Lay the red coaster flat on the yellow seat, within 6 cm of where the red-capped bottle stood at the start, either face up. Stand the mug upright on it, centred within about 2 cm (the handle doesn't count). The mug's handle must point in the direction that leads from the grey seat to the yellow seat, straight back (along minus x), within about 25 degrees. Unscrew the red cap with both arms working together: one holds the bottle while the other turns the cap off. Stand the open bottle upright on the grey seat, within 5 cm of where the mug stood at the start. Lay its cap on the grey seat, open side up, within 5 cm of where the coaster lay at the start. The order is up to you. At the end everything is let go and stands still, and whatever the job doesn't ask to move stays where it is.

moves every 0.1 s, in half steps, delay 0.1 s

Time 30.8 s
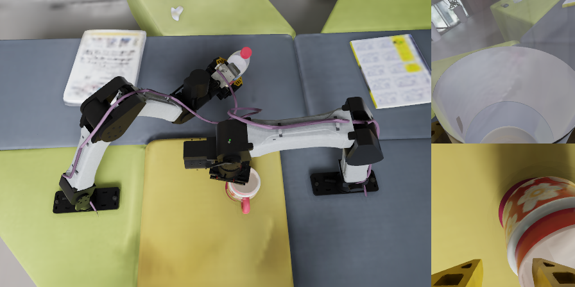C568 R504690302503600499598497480035 L509697397565518574565537434066

R496486504
R498460506
R505440539504504502500
R518438570504506502500
R534440605506510502500
R537426631507510509500
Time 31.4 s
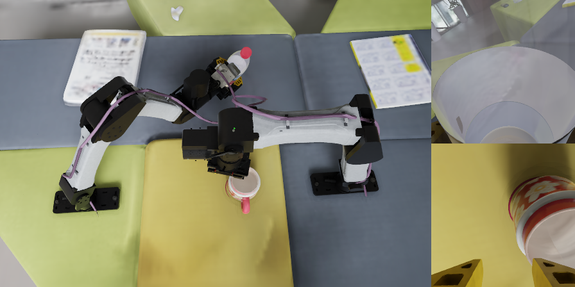C568 R503681306498600499598501478035 L509697397565518574565537434066

R535418637509508517520
R535420633513504517520
R532432625513502515510
R529444617515502513500
R526454604515502511500
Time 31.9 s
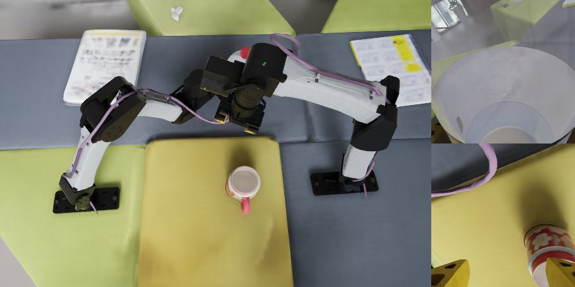C568 R508666333487599505594514468054 L509697397565518574565537434066

R522460594515500511500
R522460604515502513500
R524458620517504513500
R527468641517508511500
R524484648517506509500
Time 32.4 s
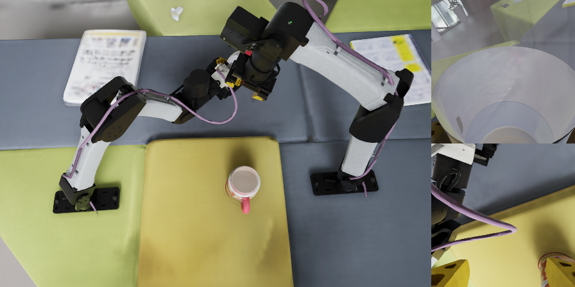C568 R514656354479597514589525463054 L509697397565518574565537434066

R516510642512504501500
R511526635510504499500
R501524610508500501500
R501520588508500501500
R495510556506498502500
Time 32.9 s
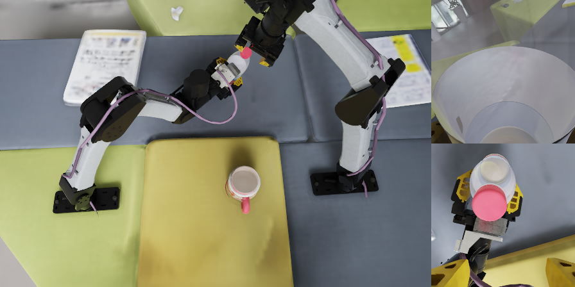C568 R520656379479595523586529457054 L509697397565518574565537434066

R491508533504496502500
R490510521
R490512519
R490516519
R493516517
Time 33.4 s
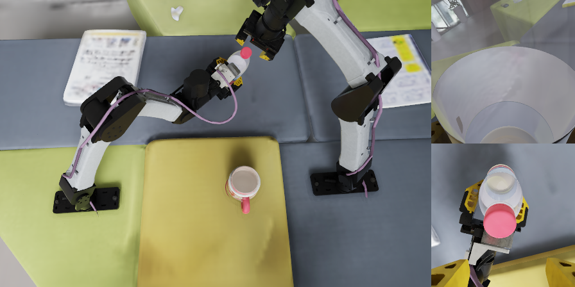C568 R520655383478594525586531459054 L509697397565518574565537434066

R495514516
R495508512
R495502508
R496500504
hold
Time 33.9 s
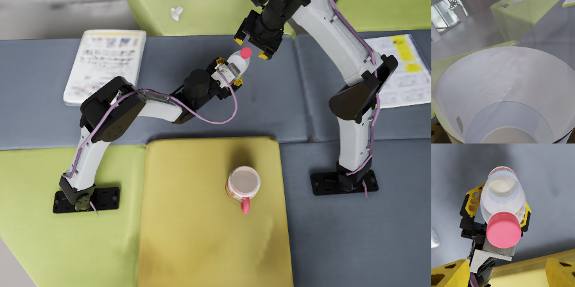C568 R519657385478594524586531459054 L509697397565518574565537434066

hold
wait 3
R499512508500502500495
R497522514500502500495
R499526516
R497522514
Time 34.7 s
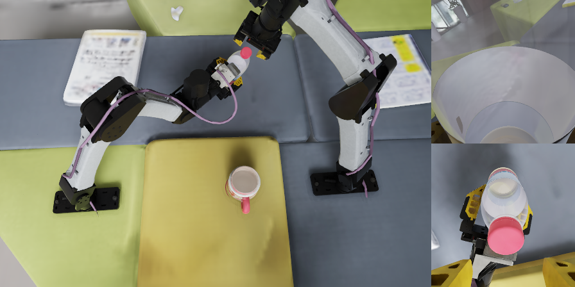C568 R519659386478595524586530459050 L509697397565518574565537434066

R497516512
R495516510
R498512506
R498510504
R498512504
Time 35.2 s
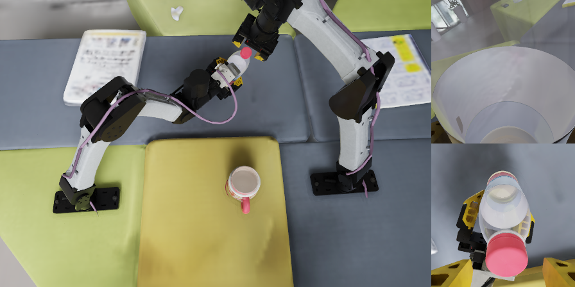C568 R518663388478595524586530458050 L509697397565518574565537434066

R498516502
R500508502
hold
R502492500
R502492498
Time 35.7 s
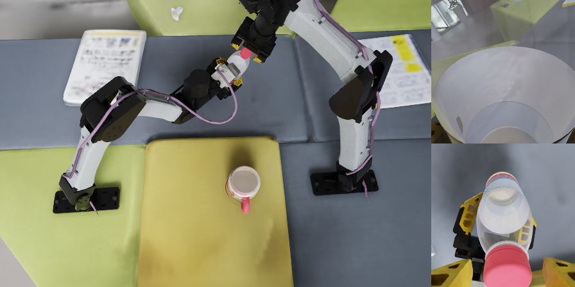C568 R517666389478595524586530458050 L509697397565518574565537434066

R504492496
R504494496
R504492496
R504490496
R502488496
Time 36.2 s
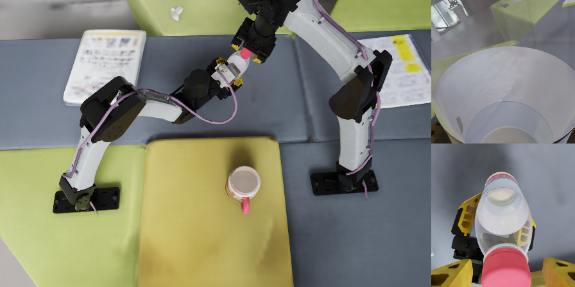C568 R517666389479595523586530458050 L509697397565518574565537434066

R502488496
R500490498
R500496500
hold
hold
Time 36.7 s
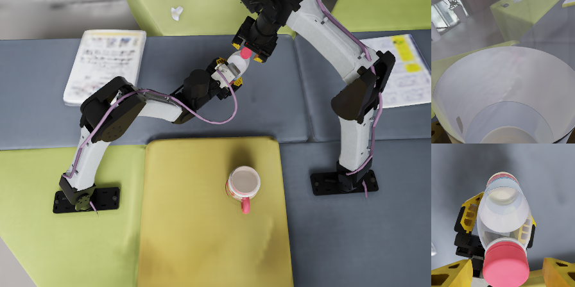C568 R518665388478594524586531459050 L509697397565518574565537434066

R500500500500502500465
R500500500500502500465
R500500500500502500482
R500500500500502500485
R500500500500502500485
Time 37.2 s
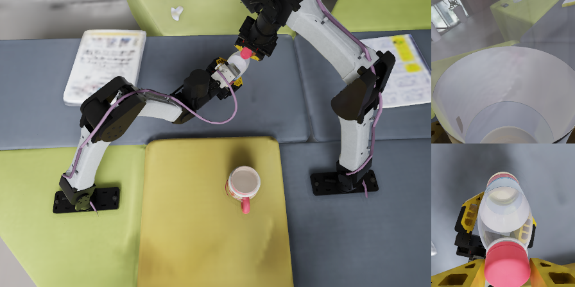C568 R517665388478594524586531459031 L509697397565518574565537434066

R500500500500502500485
R500500500504486496490
R500500500509470493490
R500500500515446485490
R500498500520426480490
R502498498524408474490
R502498498529394470490
R502498498531388468490
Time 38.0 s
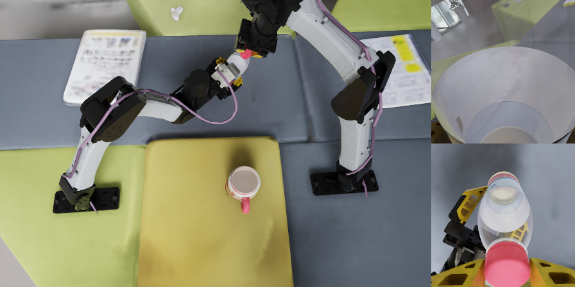C568 R517665389477594525596525492031 L509697397564518574565538434066

R502498498531384466490
R502498498531384466490
R502498498531386466490
R504496498531390468490
R504496498531392468490
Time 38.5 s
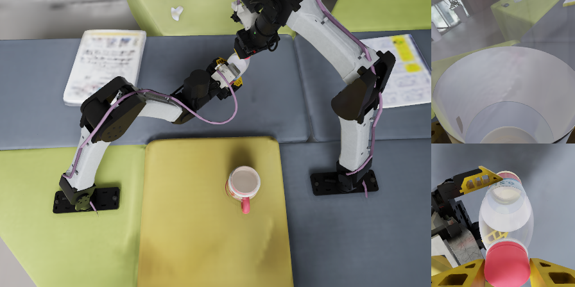C568 R516665388476594525582505557031 L509697397565518574565538434066

R504492498527404470490
R506488497524414474490
R506484497520434480490
R506486495513452483490
R506488497509470489490
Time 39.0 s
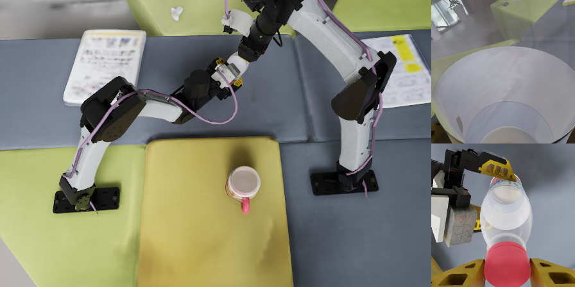C568 R517663387475593526542487590031 L509697397564519574565537434066

R506492498505482492490
R504500498502490494490
R502500498500494496490
hold
hold
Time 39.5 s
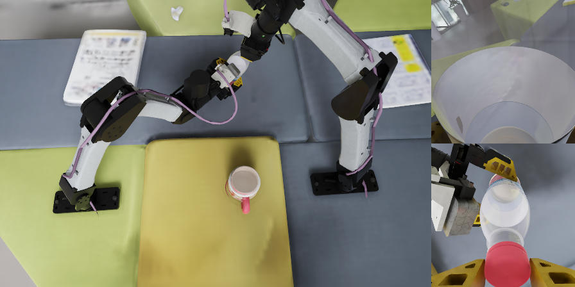C568 R517662387475593526534483593031 L509697397564519574565537434066

hold
R498504500
R498506500
R496506500
R496506502
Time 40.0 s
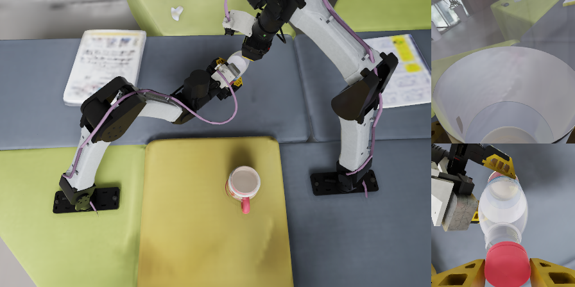C568 R518661387476593527532482593031 L509697397565518574565537434066

R496506502
R496508502
R498510502
R498508500
R498506500
R498504500
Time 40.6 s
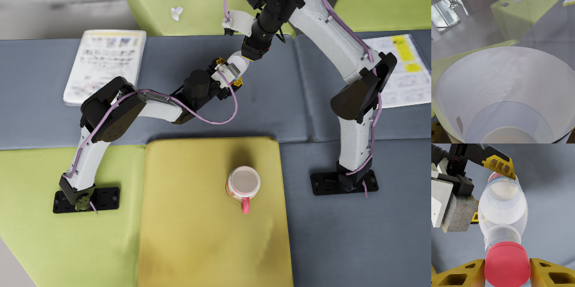C568 R518661387476593527532482593031 L509697397565518574565537434066

hold
hold
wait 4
R511486491502498502490
R520470480502496506490
R540478449502490524490
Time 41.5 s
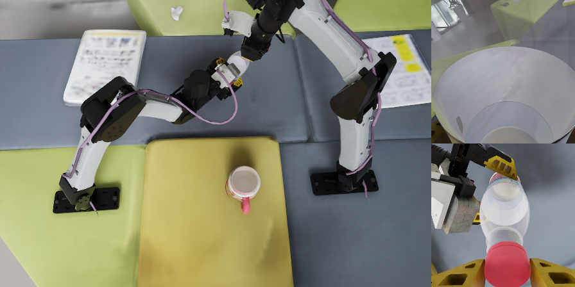C568 R517662387476594525532483593031 L509697397565518574565538434066

R562482423503486542490
R567512411505482559490 L498498504
R557540416505478567490 L482492521499488492490
R534586431502474568490 L462488545491482483490
R496592455510470577490 L473494534485490483490
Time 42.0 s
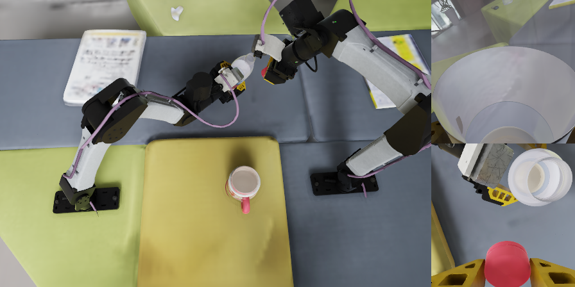C568 R533672371454587520530494595031 L510697396567518572564537432066

R481576468519468584490 L493502511476502478490
R476556470527468590490 L506502500470508473490
R478548474531468591490 L512504495468512473490
R480548476531468589490 L517504491468516473490
R477540490534470579490 L519510490474516480490
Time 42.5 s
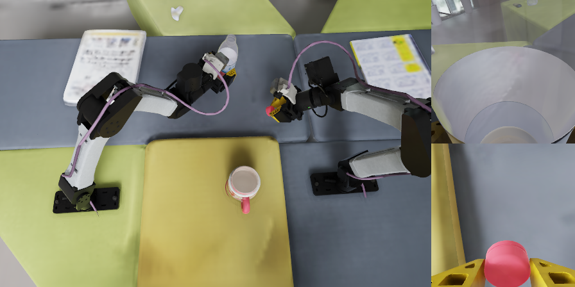C568 R538702359423563510521511597031 L502697404563517576575515435066

R476538500532474569490 L523516488479516486490
R475508512538478555490 L530524480484516495490
R476488520539484543490 L534530475490516499490
R480480522536490529490 L536538475494516503490
R486490519527494518490 L534544475496516506490
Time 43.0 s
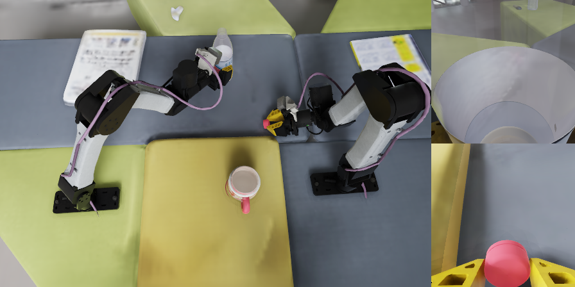C568 R537716356407536504509511599031 L500698406564517574576500435066

R493500511519498510490 L534534475498516506490
R495508508514500505490 L534520477500516506490
R498508506510502501490 L534514477500514506490
R500506506506504498490 L532514477500514506490
R502506504 L532514477500514506490
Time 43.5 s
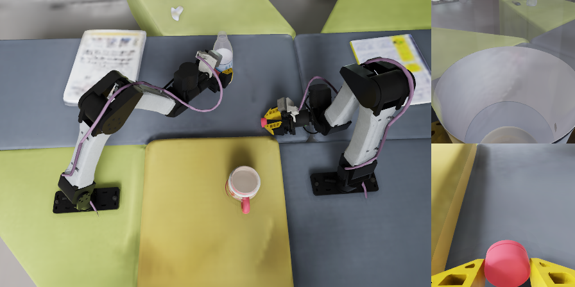C568 R535716357404528503504502600031 L501701406565519574575499434066

R502506504 L532514477502514506490
R502506506 L528514480502512506490
R502506506500504496490 L521512484500510506490
R502506504 L515512485500508506490
R502506506 L509512489498504504490
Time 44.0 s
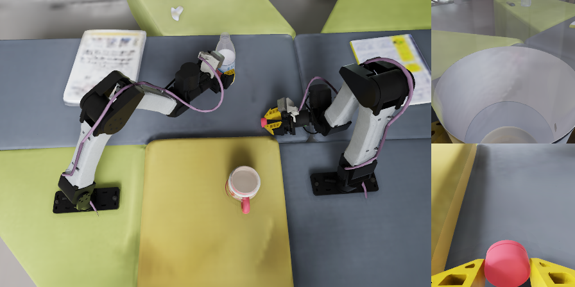C568 R535716357404528503504502600031 L503701405568518571573500431066

R502506506 L502512494
R502506506 L498512500
R502506504 L496512500
R502506504 L496512500
R502506504 L496512500
R502506504 L496510500
R502506506 L498510500
R502506504 L498510500
R502506504 L498510500
R502506506 L498510500
R502506504 L498510500
R502506504 L498510500
R502506504 L498510500
R502506504 L498510500
R502506504 L498510500
R502506504 L498510500
R502506504 L498508500
R502506504498504496514 L498508500498500502530
R502506504498504496514 L498508500498500502530
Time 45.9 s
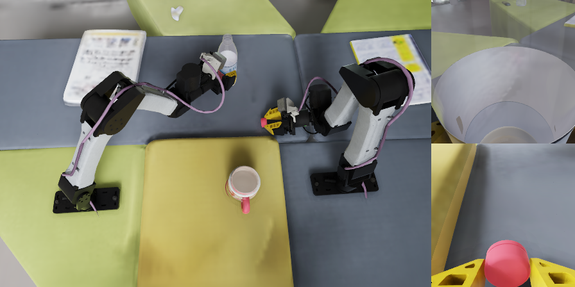C568 R535716357404528504504501600032 L504701404569519570571501430070

R502506504500504498511 L498506500500500502519
R498494494 L500494500
R497490490498492506500 L500486500
R497490488498492506500 L500484500
R497476488497492494511 L487482487
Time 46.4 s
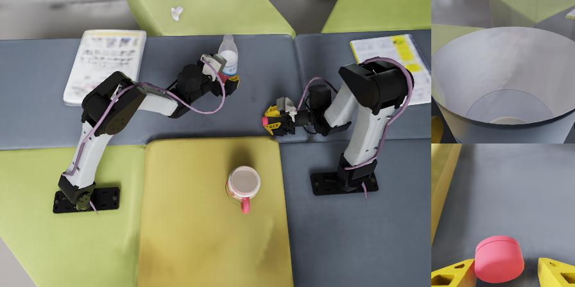C568 R536718359406532509510500600043 L504704403568522570571501430094

R497462490495494482511 L472480472
R498458494497496464506 L457474456
R500472498498498448500 L452450452504500494500
R507504491491500433500 L456416454511500491500
R515528483486502425500 L456400454513500487500
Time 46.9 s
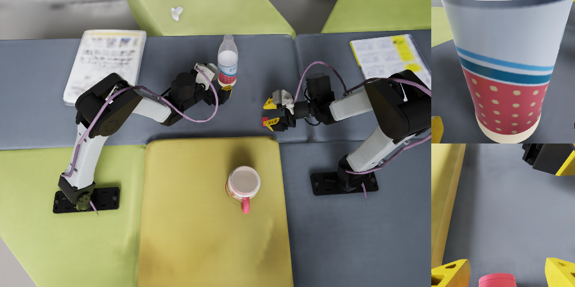C568 R533709360411544507506497600054 L497708396567527569571501430094

R521534484486504421500 L456398454513500489500
R527528488491504419500 L456406454509500491500
R527518494495504419500 L463420461509500493500
R528510498497504419500 L469432467506500495500
R528510498499504420500 L480458480
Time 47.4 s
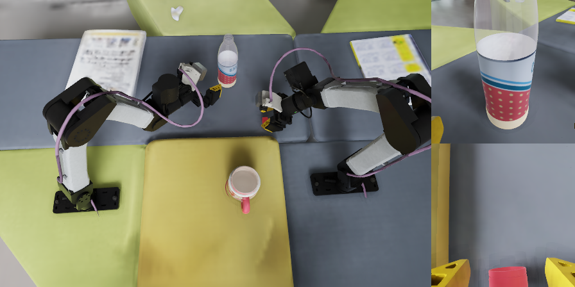C568 R532712358438579502504500600054 L489693388568521570571501430094

R532514497497506419500 L487478487
R537514495497506419500 L493490491
R536508497496508421500 L493492493
R536502501498508432500 L493492493
R534500499499506440500 L495490494
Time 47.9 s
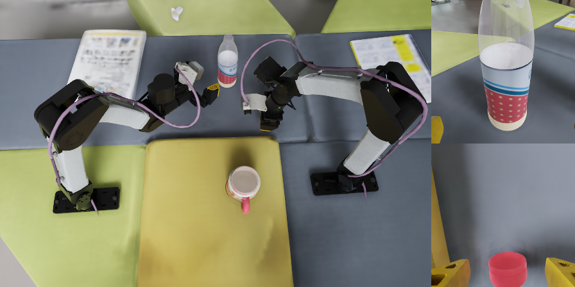C568 R532714358479598501503500600054 L488691386569520570571501430094

R534496499499506458500 L495488494
R528494496500504472500 L496488498
R522492498501502484500 L498492498
R514492503503500492500
R506492504
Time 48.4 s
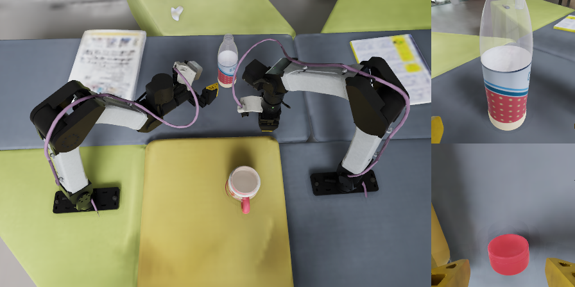C568 R536715358499600500505500600054 L487689386569519570571501430094

R504492504
R502492504
R500492504
R498494502
R498496502
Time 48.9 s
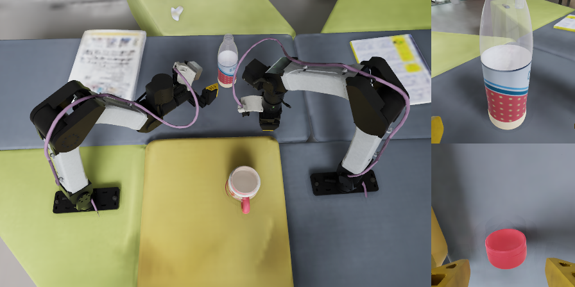C568 R537714358501600501505499600054 L487689386569519570571501430094

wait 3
R496504500500494500500
R492508499500488500500
R490516499500486500500
R492524501500486500500
R494532502500490500500
R498538502500494500500
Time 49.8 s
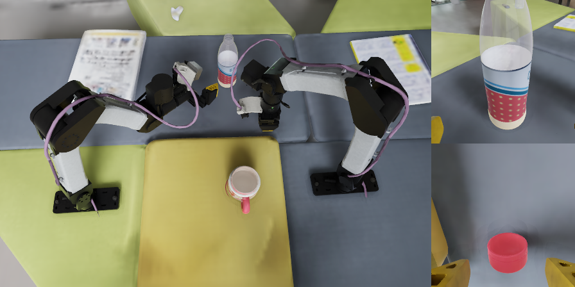C568 R536715358500600501500499600054 L487689386569519570571501430094

R500534500
R504530496
R504524496
R506522495
R509522493
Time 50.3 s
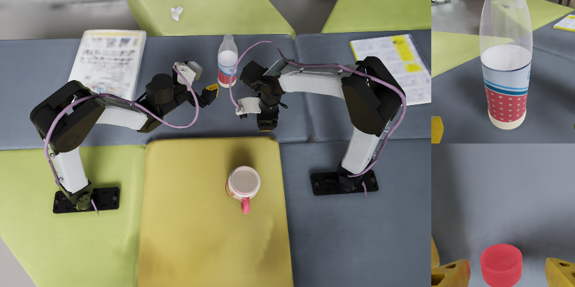C568 R534716359499600503498497600054 L487689386569519570571501430094

R509522493
R507518493
R504510498
R500504500
hold
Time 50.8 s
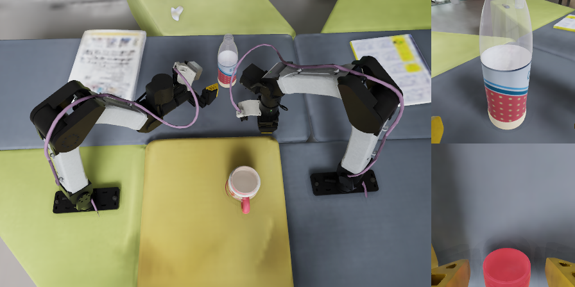C568 R535719358501600501498499600054 L487689386569519570571501430094

hold
hold
R502500498498500500461
R502500498498500500461
R502500498498500500479
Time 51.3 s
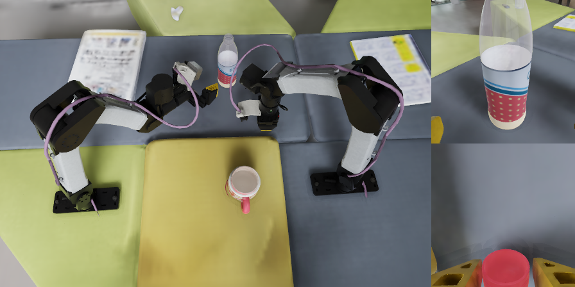C568 R535719358500600501497499600033 L487689386569519570571501430094

R500500500500500500486
R500500500500500500486
R500500500500500500486
R500486500499500512490
R498472500498500524490
R496468498499502542490
R492464499499502558490
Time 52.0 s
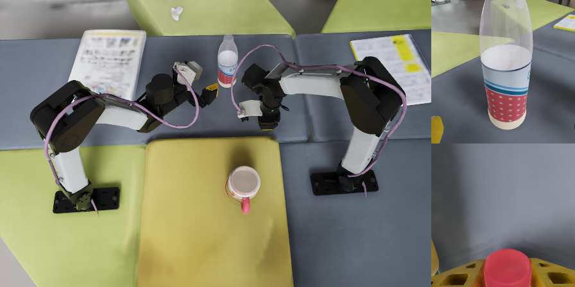C568 R536719357497600500497500600030 L487689386569519570571501430094

R483466507502502570490
R471470512506502579490
R463474515507500585490
R459472517509500587490
R457470517509498589490
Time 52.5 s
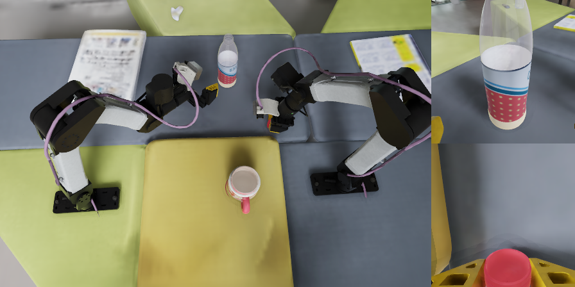C568 R540718355462593499503503600030 L487689386569519570571501430094

R455472516511498587490
R461474515511496587490
R467474513513498583490
R473474514512498579490
R477474510510500575490
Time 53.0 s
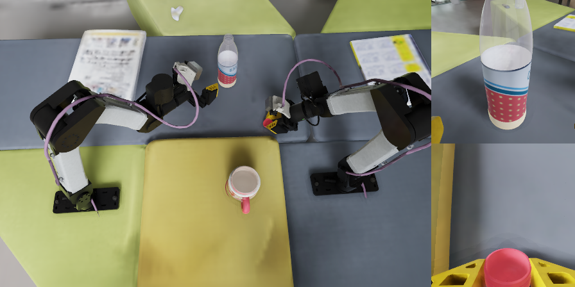C568 R537717356422563503506503600030 L487689386569519570571501430094

R481478512509500561490
R485480513508500549490
R489486513510500531490
R493494513508502521490
R495500512505502512490
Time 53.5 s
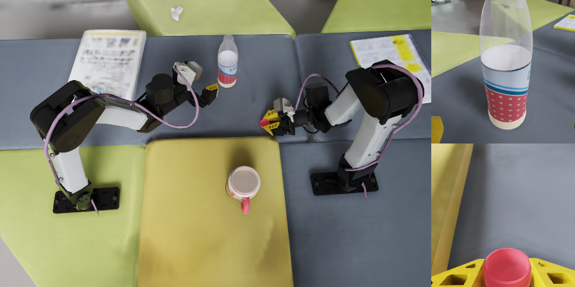C568 R534717356406535503505503600030 L487689386569519570571501430094

R499506512503504506490
R501506510
R503506510500506500490
R503506510498506498490
R503506510498506498490
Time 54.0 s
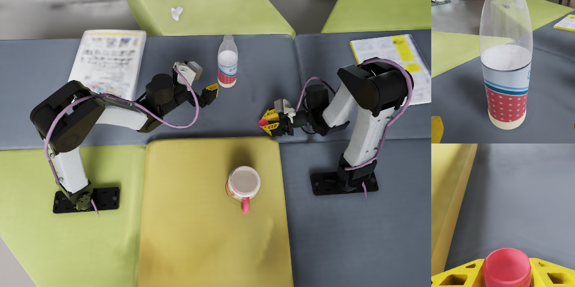C568 R533717356405530503503501600030 L487689386569519570571501430094

R505506510498506498490
R505506510498506498490
R505506510498506498490
R503506508498506498490
R503504506498506498490
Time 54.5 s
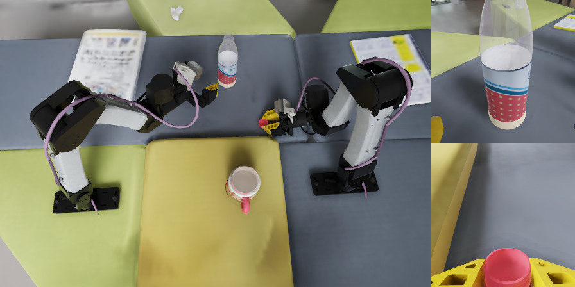C568 R533717356405530503503501600030 L487689386569519570571501430094

R503504506
R503504506
R504504504500504496521
R502504504500502496521
R502502500500500498516
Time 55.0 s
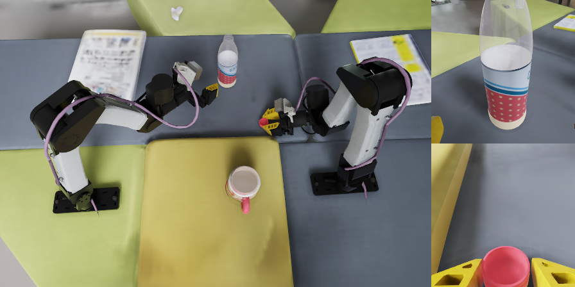C568 R534718358405531506507501600041 L487689386569519570571501430094

R498496494
R497494492498496504500
R497494492498496504500
R507474491
R517452491498496500500
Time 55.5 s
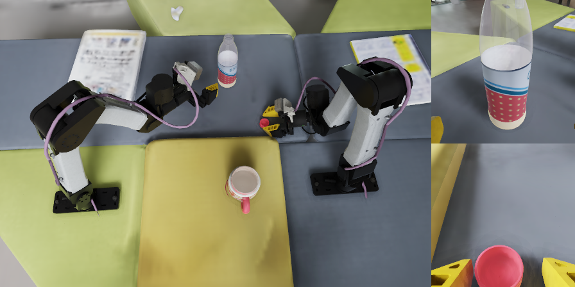C568 R534718359406532507508500600049 L487689386569519570571501430094

R533430491497496492540
R543414489501492484540
R541428485500490480525
R538452475494488477506
R523486462487488483500
